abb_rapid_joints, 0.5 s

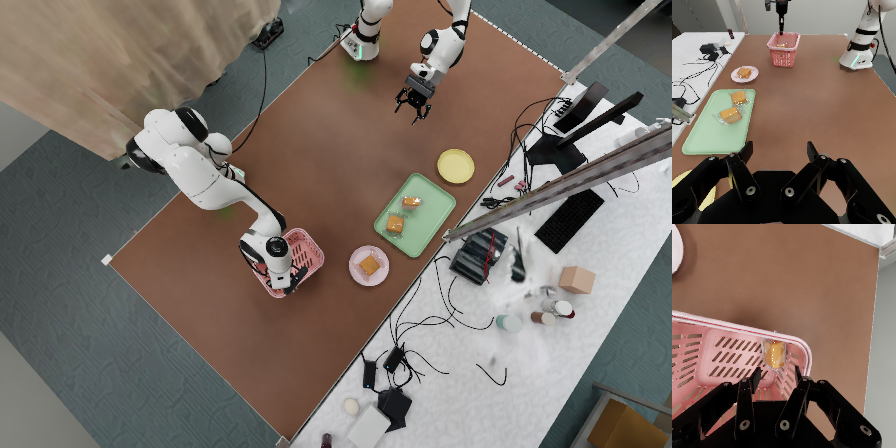R joints -17 5 5 -132 -27 143 5, 526 -683 177, 8 -29 -95, 7 -95 30, 59. L joints 60 50 -91 -134 27 151 47, 475 174 274, 1 -67 -74, -100 -2 1, 89. Camera 724 -554 1405, -14 16 -98, 75 66 0
T_ROB_R: MoveAbsJ [-17.5,4.8,4.8,-132.4,-27.0,142.7,4.6], vmax, fine, tool0;
T_ROB_R: g_MoveTo 59.1;
T_ROB_L: MoveAbsJ [60.1,50.3,-90.7,-133.5,26.5,151.1,46.5], vmax, fine, tool0;
T_ROB_L: g_MoveTo 88.8;

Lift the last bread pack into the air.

T_ROB_R: MoveAbsJ [-18.7,3.3,3.9,-134.6,-26.8,144.7,0.8], vmax, fine, tool0;
T_ROB_R: g_MoveTo 58.7;
T_ROB_L: g_MoveTo 88.7;
